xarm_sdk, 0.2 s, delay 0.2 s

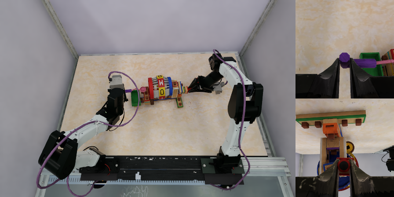R 380 -177 117, -4 49 -87, -100 -5 2, 17. L 361 206 154, 96 8 -29, 9 -100 2, 16. Camera -157 25 959, 50 4 -87, 1 -100 -4
right.set_servo_cartesian([379.8, -176.7, 117.3, 178.9, 29.3, -87.6])
right.set_gripper_position(152)
left.set_servo_cartesian([361.3, 205.8, 154.0, 176.8, -73.4, 8.2])
left.set_gripper_position(139)

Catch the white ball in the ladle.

right.set_servo_cartesian([382.7, -174.0, 161.9, 177.8, 29.9, -86.1])
right.set_gripper_position(33)
left.set_gripper_position(5)
